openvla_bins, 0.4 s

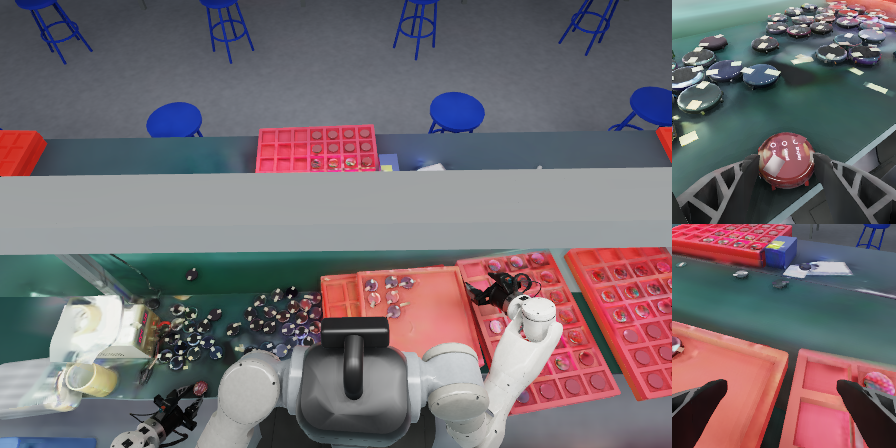R 442 178 1268, -31 -30 90, 92 -33 21, 82. L -425 514 1251, 44 -29 85, 85 44 -29, 39. Camera 1340, -2 -53 -85

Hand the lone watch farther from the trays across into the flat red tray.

128 128 128 128 128 128 255 130 121 119 128 128 128 76
